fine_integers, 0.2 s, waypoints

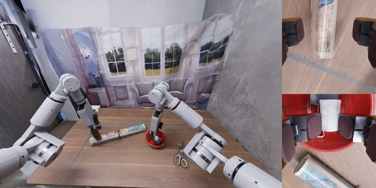R 568 -115 60, 8 5 -100, -87 50 -5, 23. L 569 307 107, 6 -16 -99, -94 -33 0, 96. Base. Camera 49 -3 717, 89 -2 -46, -2 -100 0
56758,-11497,6040,-15290,26337,-45,2255,56899,30736,10746,24802,-17541,2170,9581,0,0,0

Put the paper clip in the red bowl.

56969,-11640,5302,-15316,26450,-166,2204,56879,30761,10744,24805,-17559,2158,9560,-1,-1,7
